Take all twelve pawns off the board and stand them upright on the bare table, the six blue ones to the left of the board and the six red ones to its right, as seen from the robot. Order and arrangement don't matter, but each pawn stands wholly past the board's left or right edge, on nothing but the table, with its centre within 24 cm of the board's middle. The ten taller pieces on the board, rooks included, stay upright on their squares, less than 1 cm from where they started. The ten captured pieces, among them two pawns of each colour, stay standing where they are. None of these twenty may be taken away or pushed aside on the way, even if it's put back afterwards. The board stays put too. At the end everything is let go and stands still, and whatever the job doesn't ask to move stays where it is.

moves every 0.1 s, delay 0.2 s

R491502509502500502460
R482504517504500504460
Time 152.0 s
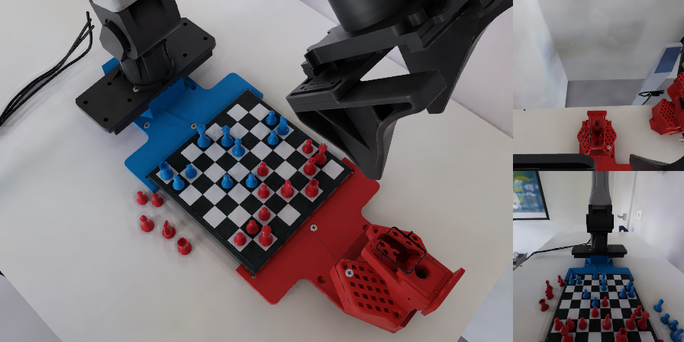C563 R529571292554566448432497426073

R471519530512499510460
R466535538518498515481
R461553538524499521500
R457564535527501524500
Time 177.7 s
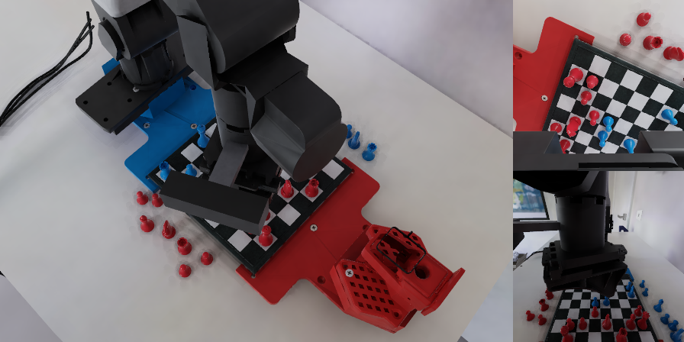C563 R505624316505600495405506530023

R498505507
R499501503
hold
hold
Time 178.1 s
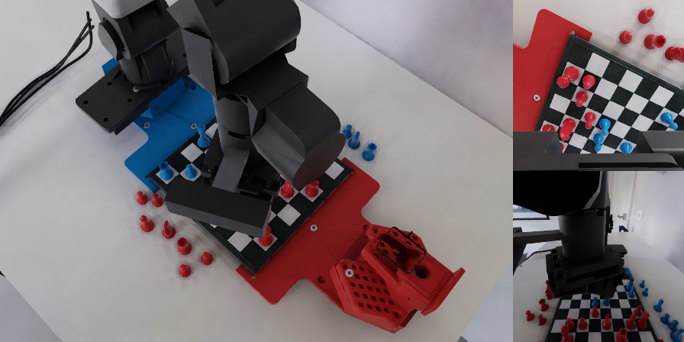C563 R505626317503600496404504528023

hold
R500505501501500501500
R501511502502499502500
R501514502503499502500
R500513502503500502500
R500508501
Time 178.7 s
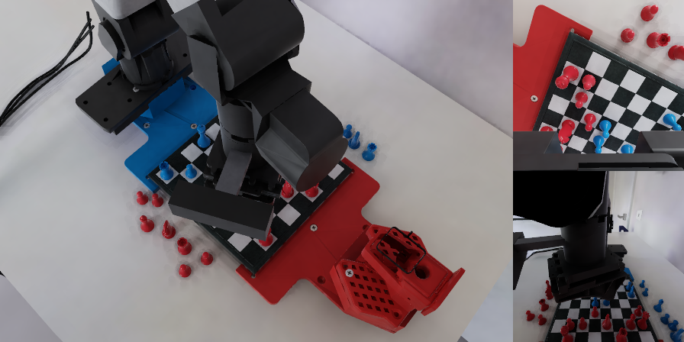C563 R505628318502600498404503527023

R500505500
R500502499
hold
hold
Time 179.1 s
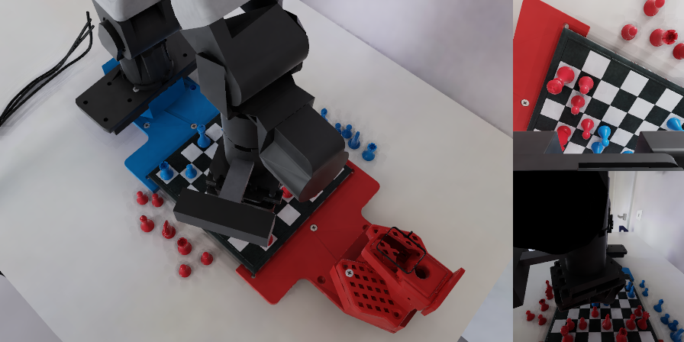C563 R505631318501600500404501527023

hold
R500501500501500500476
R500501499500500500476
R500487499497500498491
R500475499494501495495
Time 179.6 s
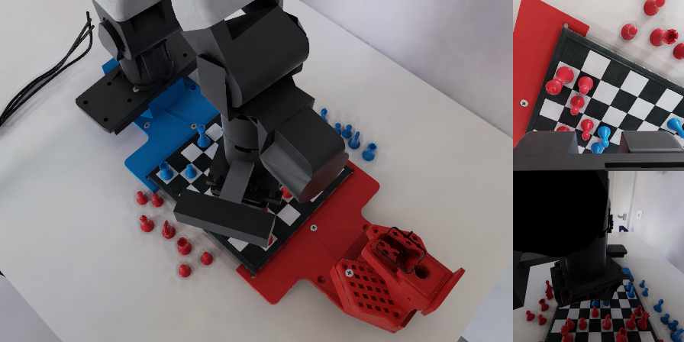C563 R505632318500600500404500527007

R510454500492499492495
R521441501491497491495
R530456515496489495495
R535476529500484499495
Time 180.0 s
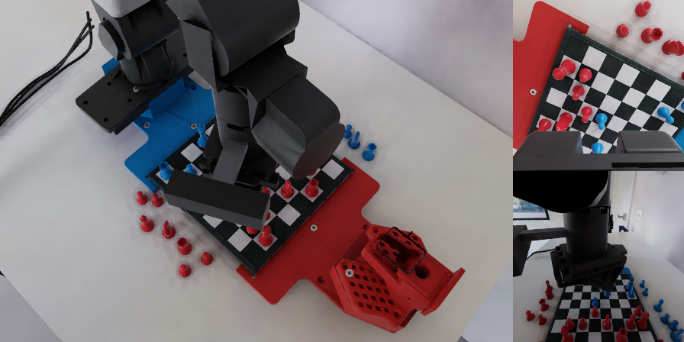C563 R505624320503600497404504526005

R538492541501480501495
R543497542500480499495
R535520543501480500495
R524544546502480503495
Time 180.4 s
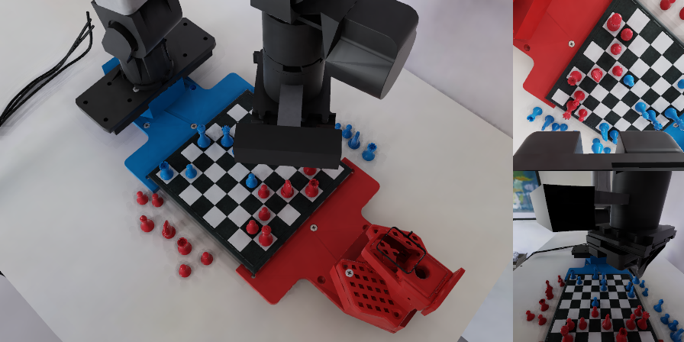C563 R515617332504600498400504504005

R511549540502484506495
R501543532502488507495
R503523515501494503495
R502511506
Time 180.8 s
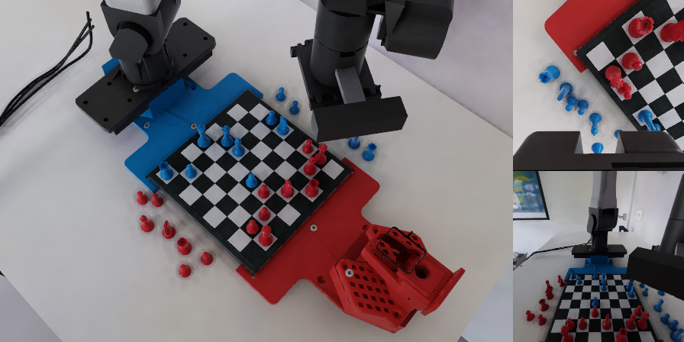C563 R524631347502600500402502480005

R500503502
hold
hold
hold
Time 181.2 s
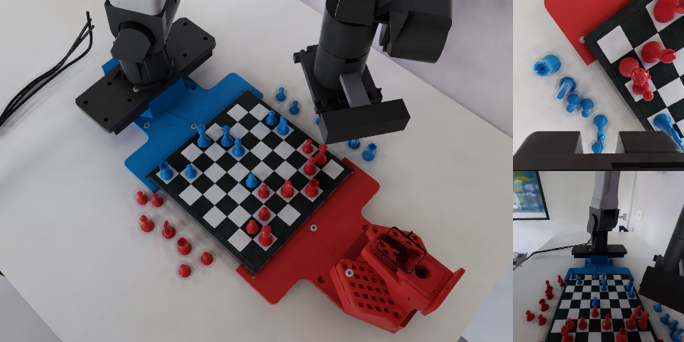C563 R525635349500600500403500476005

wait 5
R500500501500500500520
R500500500500500500520
R500485500499499496518
R500470499498497492500
R501451481496494488500
R502442462495491487500
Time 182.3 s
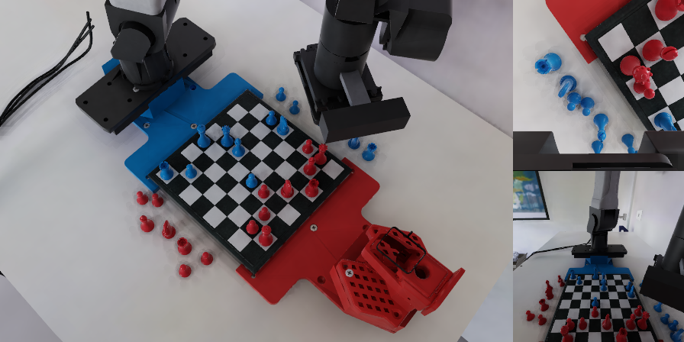C563 R525634349501600500403501476026

R486457436493490492491
R472472420492488495491
R455492416495491501500
R451503416498492505500
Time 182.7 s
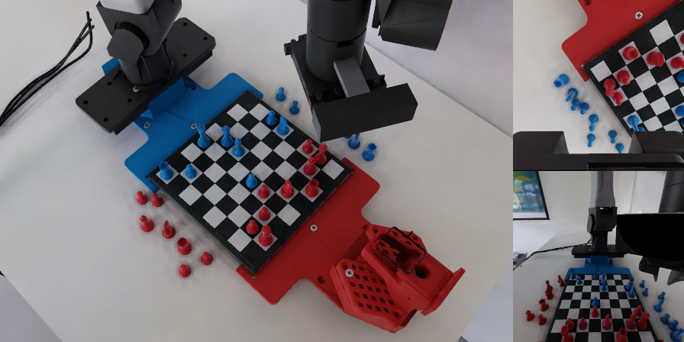C563 R521620336509600496404508475016

R465508428498495503500
R478510440497497501500
R490511474499497500500
R495512500501498501500
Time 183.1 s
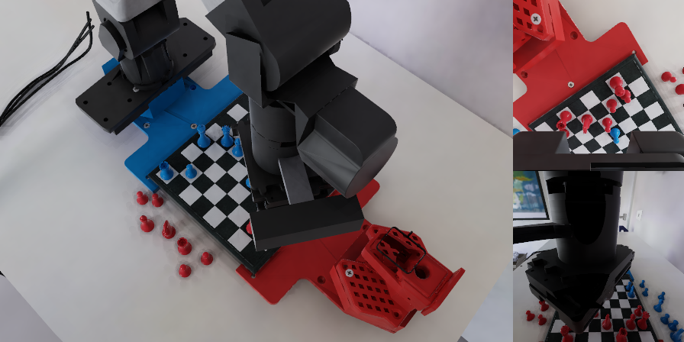C563 R507623312504600496403503477017

R497507508
R497504508
R499500502
hold
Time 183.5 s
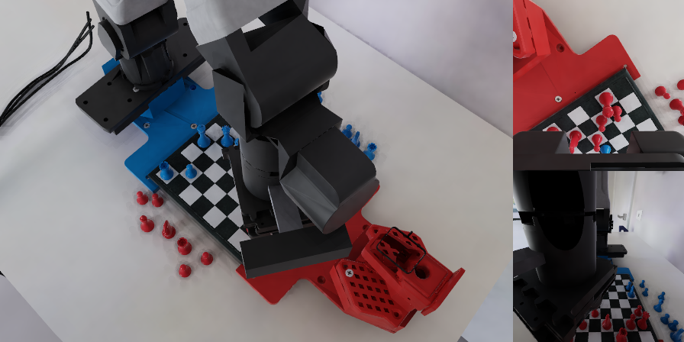C563 R505627309503600497403502476017

hold
R500505501501500501500
R501510502502499502500
R500513502503499502500
R499513502503500502500
R499509501
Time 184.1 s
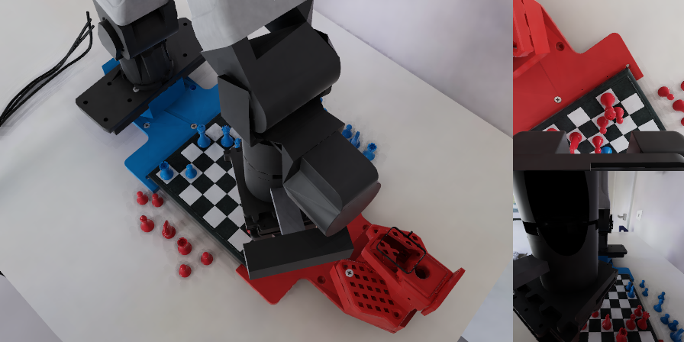C563 R505628310502600498403501476017

R500506501
R500503500
hold
hold
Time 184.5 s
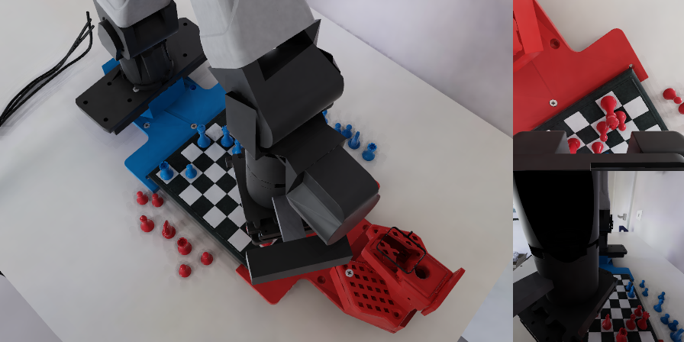C563 R505631310500600500403500475017

hold
R500501500500500500483
R500501500500500500483
R499486500497499498495
R499472500494498496495
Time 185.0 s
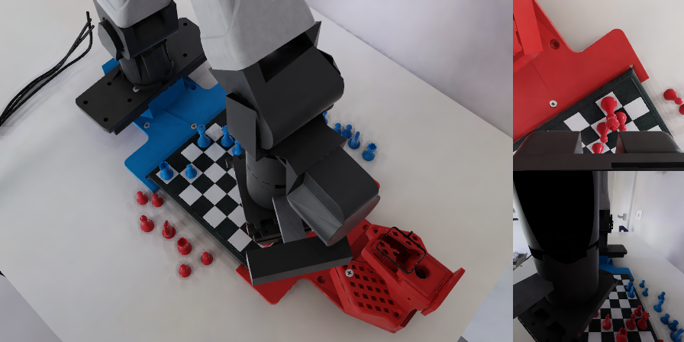C563 R505631310500600500403500475005

R489458485491496494495
R481452467489494494495
R458471456494493499495
R441490452499491502495
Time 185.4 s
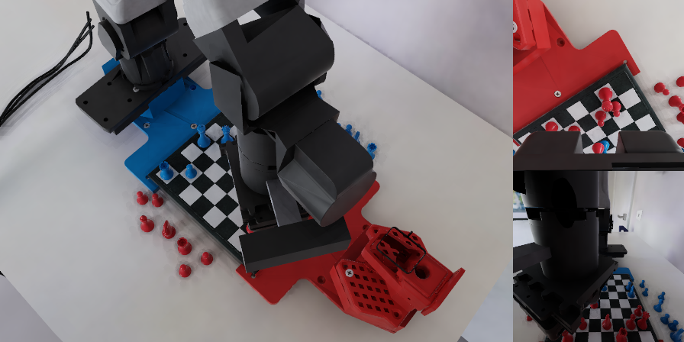C563 R503624310503600497403502475005

R429497455502492504495
R427497457503493504495
R441511468502495502495
R454528480501498501495
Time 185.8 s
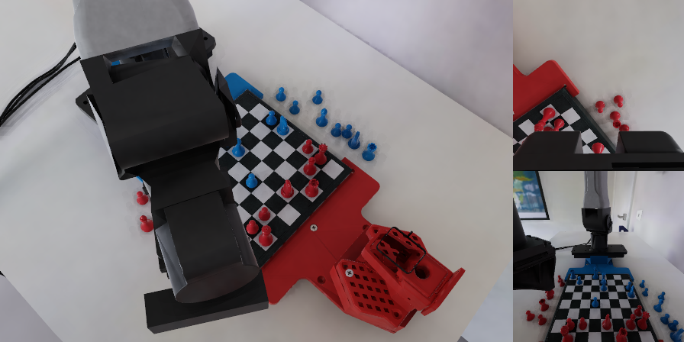C563 R484622296501600498403500477005

R475536493
R489535503503499501495
R500522505
R505511503
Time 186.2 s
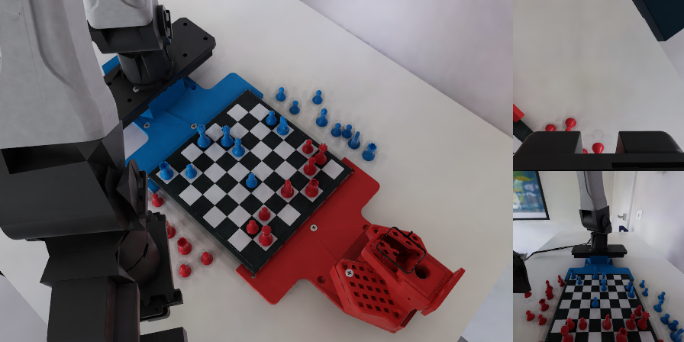C563 R471631289500600499403500478005

R504503501
R503501500
R501500500
hold
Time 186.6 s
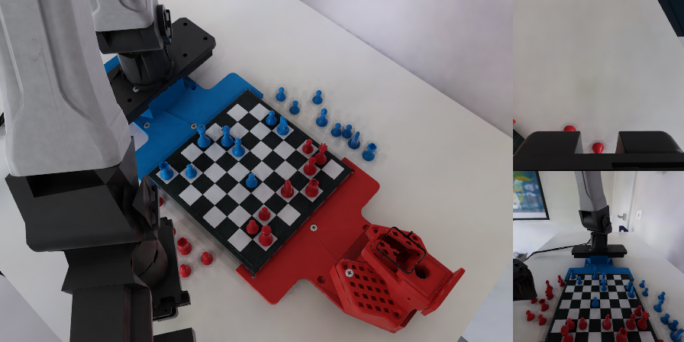C563 R472635290500600501403500477005

hold
R500500500500499500514
R500500500500499500514
R500484499496499500513
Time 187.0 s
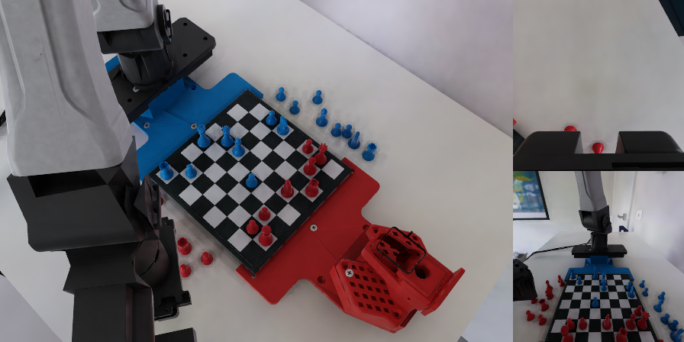C563 R472635290500600501403500477005

R500468499492500499500
R505458511491500499500
R509455522492501499500
R517472550496498499500
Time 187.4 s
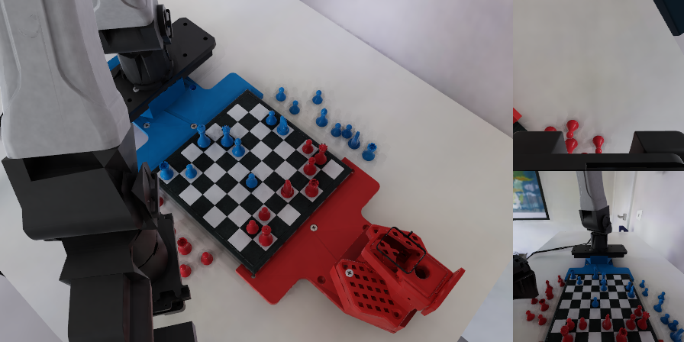C563 R472631291501600498403500477019

R522488570499497499500
R521500562498496498500
R518506540495497497500
R509509518498499498500
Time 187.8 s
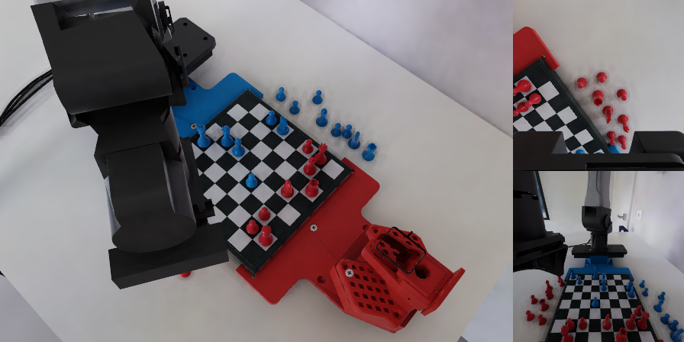C563 R478623309502600495404500471019

R502510509502500501500
R499506503
R499503502
hold
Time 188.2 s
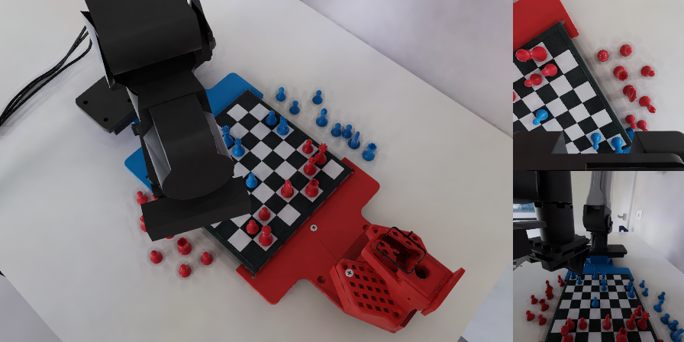C563 R481626317502600495405501468019

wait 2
R501505500501499500500
R502510500502499501500
R501513502504499501500
R500512503504499502500
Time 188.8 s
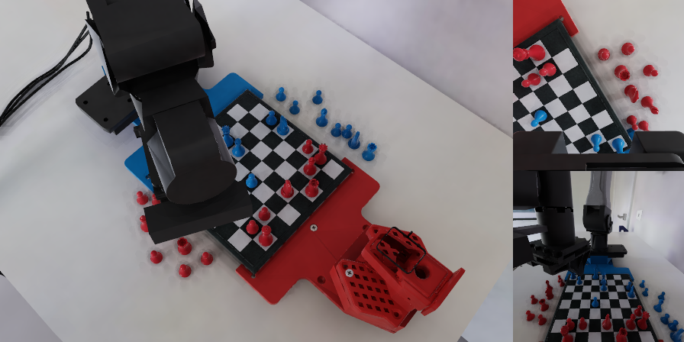C563 R481627317502600496405501468019

R499508502503500501500
R499505501
R500502500
hold
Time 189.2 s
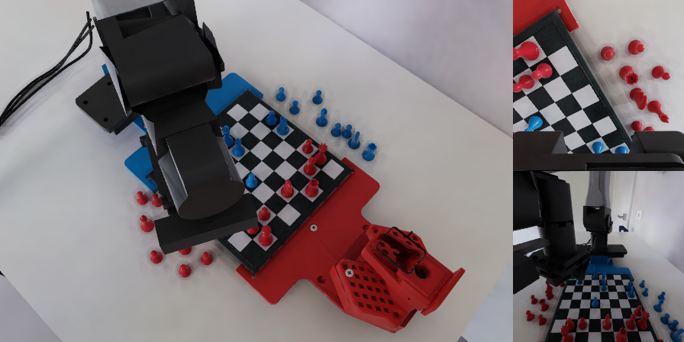C563 R482631317500600500406500467019

hold
hold
R499500499501500500481
R499500499500500500481
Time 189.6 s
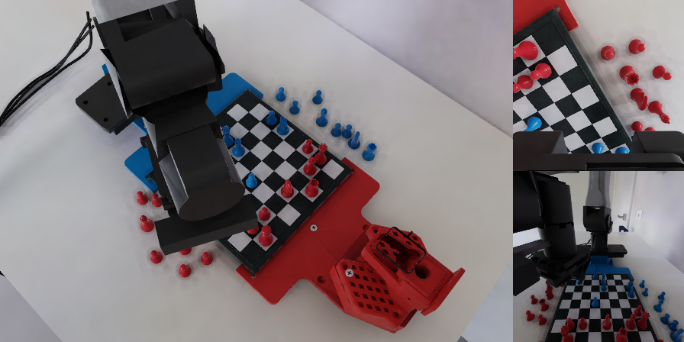C563 R482631317500600500406500467019

R500488499496501498494
R500477500492502497495
R510458499489502495495
R520447498489502494495
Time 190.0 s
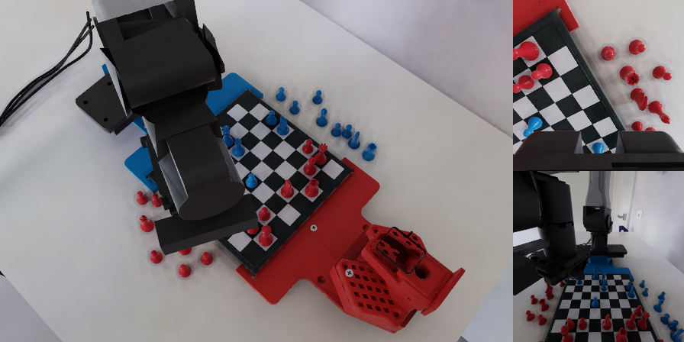C563 R482630317501600499406501467005

R535456509492497494495
R544469520495494494495
R545487536502491498495
R545496540505491501495
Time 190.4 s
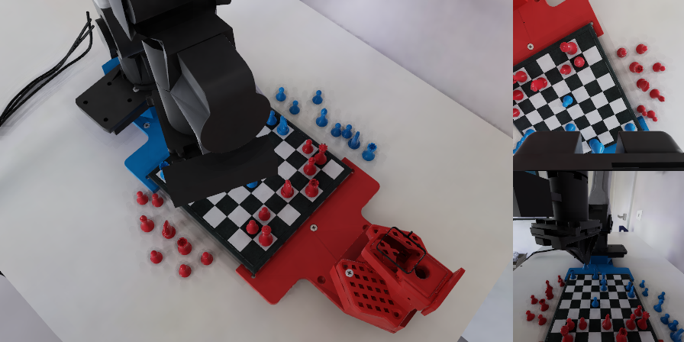C563 R488617321506599492408502462005

R550497538504490500495
R553496538502489499495
R555495537500488497495
R555495538500487497495
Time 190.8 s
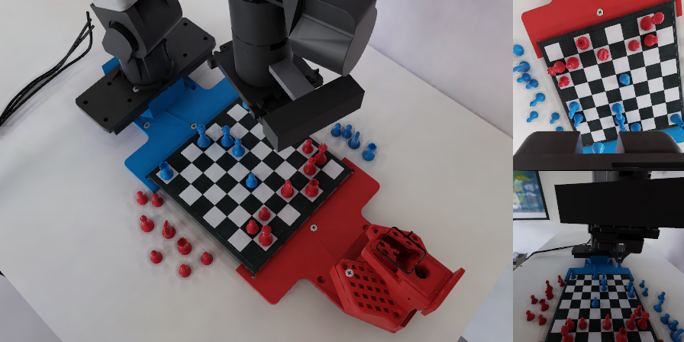C563 R502617336504600498417502444005

R539520538501488501495
R525545536501488505495
R508549525501492507495
R497542514500495506495
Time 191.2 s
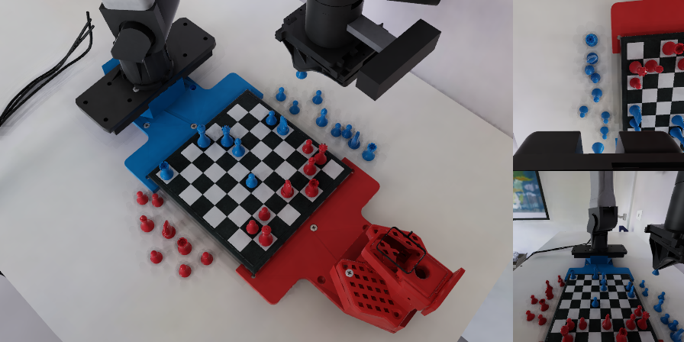C563 R519621350506600500430504429005

R497523504
R498511502
R498504501
R498502501
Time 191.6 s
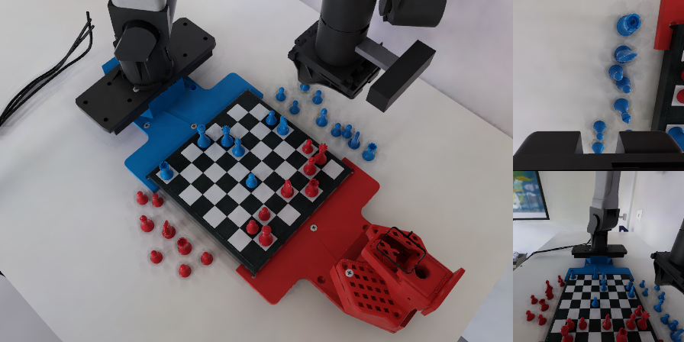C563 R520634355501600500434501425005

R499501501
R499501501
R499501501
R499501501
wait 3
R499500500500500500514
R499500500500500500514
R500485500500499496513
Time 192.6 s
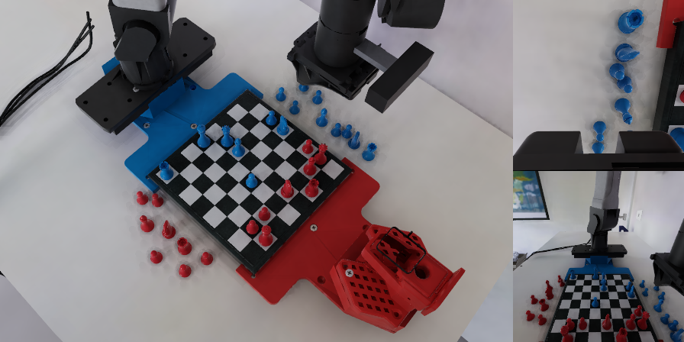C563 R519635355500600500434501425005

R501471499500497492500
R504452480498494488500
R506443462496491487500
R485462438496489493500
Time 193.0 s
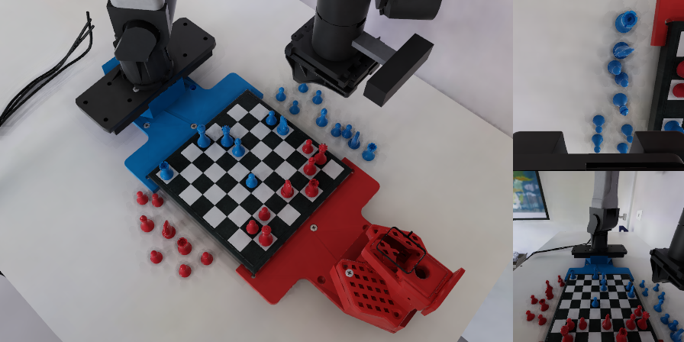C563 R518631355503600500435502424019

R463482424496487498500
R457496412495490502500
R462500408495492502500
R473505424496495501500
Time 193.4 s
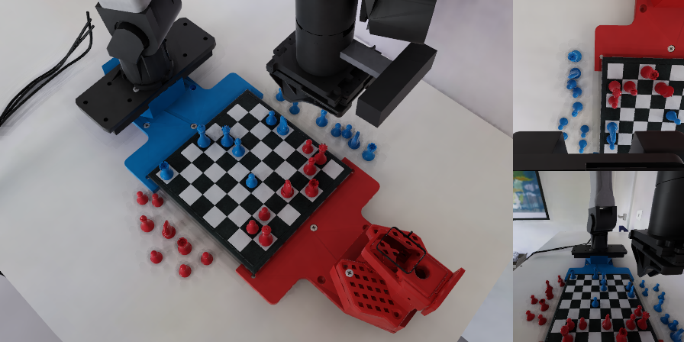C563 R512620335508600497435503424019

R483507439497497500500
R489509475500497501500
R494511500502498502500
R498506507
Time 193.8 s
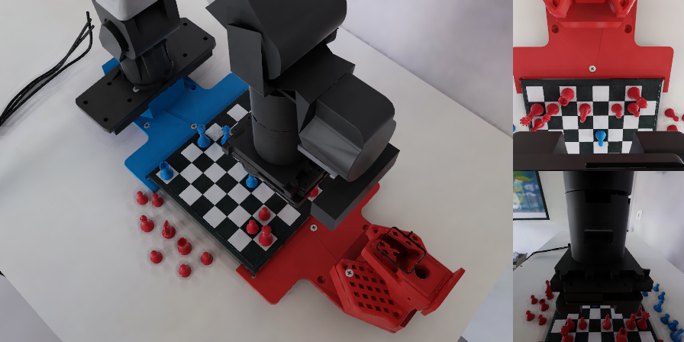C563 R502624314504600496433500426019

R497504506
R499501502
hold
hold
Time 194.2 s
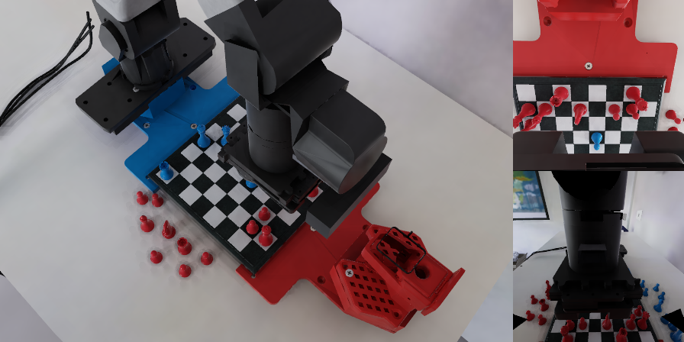C563 R501626314503600497434500425019

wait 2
R500505500501500501500
R501510500502500502500
R500512501503500502500
R500512501503500502500
R500508501
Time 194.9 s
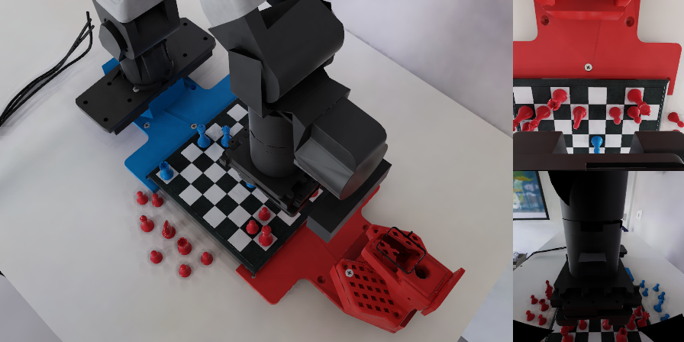C563 R501629314502600499434500425019

R500505500
R499502500
hold
hold
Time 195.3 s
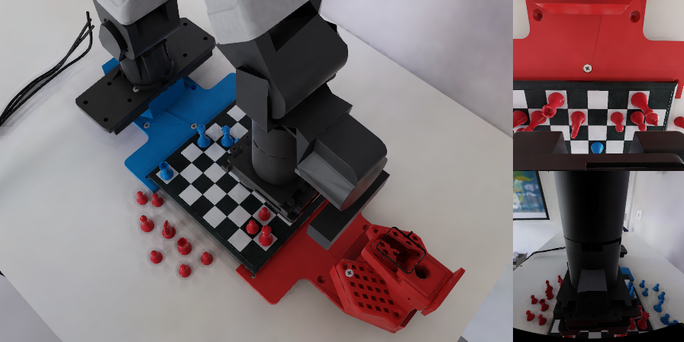C563 R501631314500600500434500425019

hold
hold
R500500500500500501481
R500500500500500501481
R500486500497501497494
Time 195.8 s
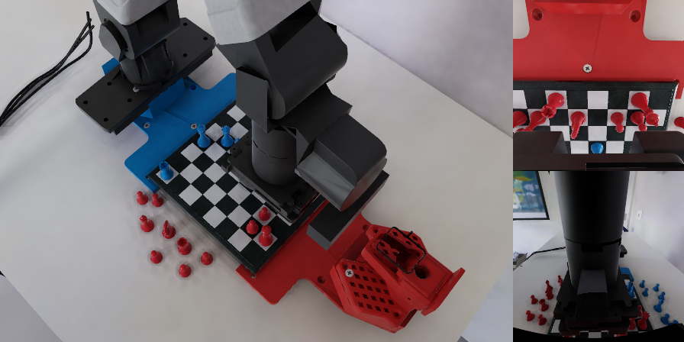C563 R500631315500600500434500425012

R501473500494502494495
R516459504492504491495
R530453507492505490495
R546472527498502496495
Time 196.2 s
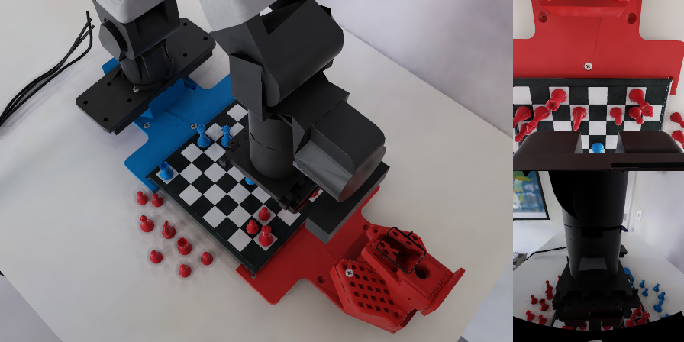C563 R501627315503600498434500425005

R555489543502501500495
R557499558504498502495
R555500562504497503495
R554493555501496501495
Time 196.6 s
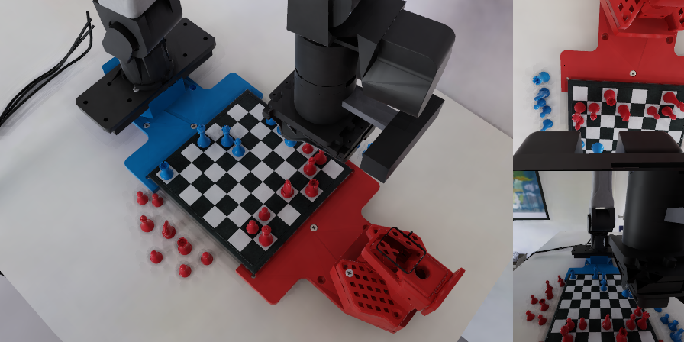C563 R514621326505600497438501421005

R552490549500496500495
R531509532500498500495
R509530518500499501495
R497538506
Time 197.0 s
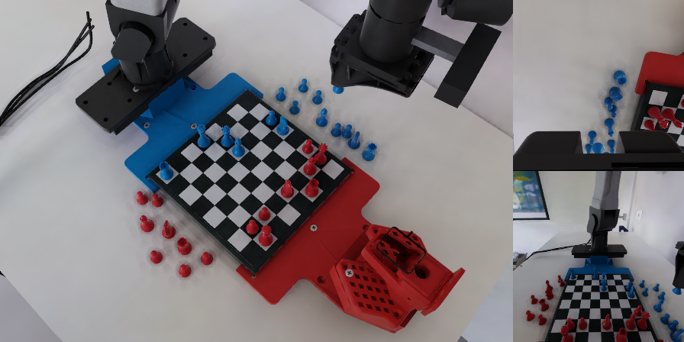C563 R530622346502600500448501415005

R491537502501500504495
R495523502
R497512501
R499504501
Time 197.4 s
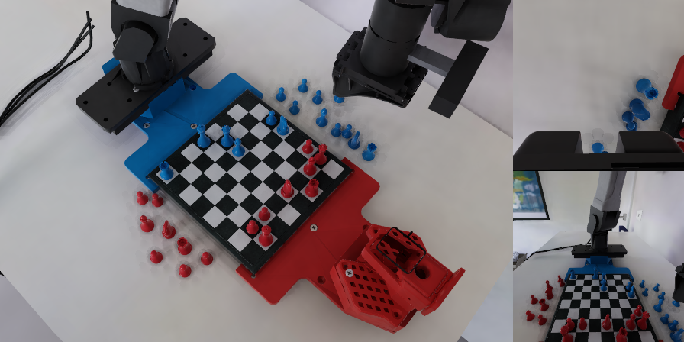C563 R531633348500600500448501415005

hold
hold
hold
R499500501500500500516
